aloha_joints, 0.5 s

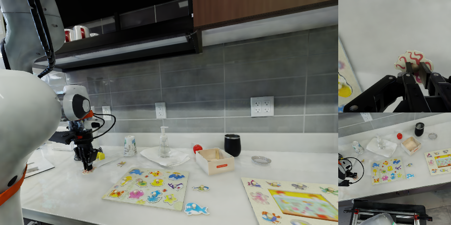R joints 35 2 5 -154 -2 158 41, 324 273 77, 3 1 -100, 0 100 1, 13. Camera -8 -313 352, 88 46 -11, 46 -89 -7
[0.608, 0.038, 0.090, -2.684, -0.033, 2.757, 0.720, 0.15]

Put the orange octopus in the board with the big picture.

[0.497, -0.054, -0.015, -2.805, -0.004, 2.814, 0.537, 0.00]
